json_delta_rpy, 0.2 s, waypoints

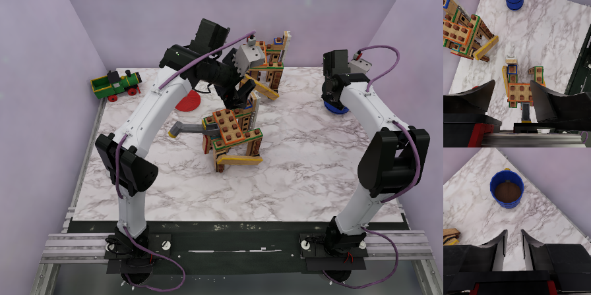R 454 -363 163, 50 -57 -66, -72 -69 5, 31. L 386 -9 285, 29 -71 -64, -94 -33 -6, 82. Camera -107 49 848, 48 -1 -88, -1 -100 0

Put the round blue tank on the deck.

{"right": {"position": {"x": 20.4, "y": -31.3, "z": -1.9}, "rotation": {"roll": -3.0, "pitch": -4.8, "yaw": -10.2}}, "left": {"position": {"x": 3.5, "y": 3.2, "z": -6.6}, "rotation": {"roll": 1.0, "pitch": 1.6, "yaw": 0.0}}}
